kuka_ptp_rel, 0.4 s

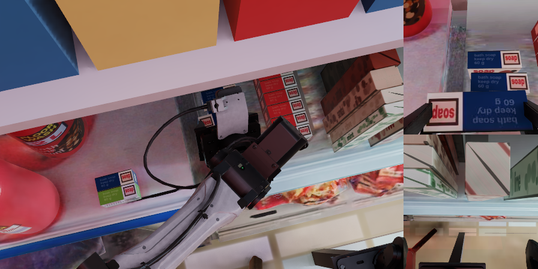R joints -22 64 91 -92 -10 -20, 192 -358 304, 44 0 -90, 0 -100 0, 98. L joints -60 118 93 -41 -42 -52, 335 -41 122, 73 7 -68, 5 -100 -5, 68. Camera 130 41 885, 24 -6 -97, -23 -97 0

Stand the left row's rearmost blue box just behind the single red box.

L: PTP_REL {A1 -0.12, A2 2.20, A3 -3.07, A4 4.92, A5 -0.17, A6 -0.53}
L: GRIP(63.2)
